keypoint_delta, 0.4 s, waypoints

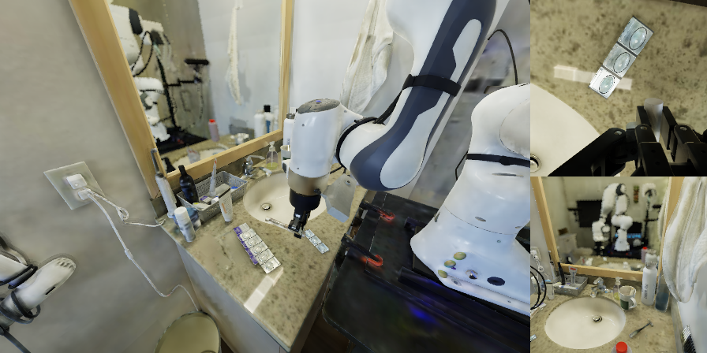R 96 389 353, 1 100 7, -49 6 -87, 16. Camera 440, 0 51 86, 100 0 0

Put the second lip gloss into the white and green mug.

R504439593496477562528487586
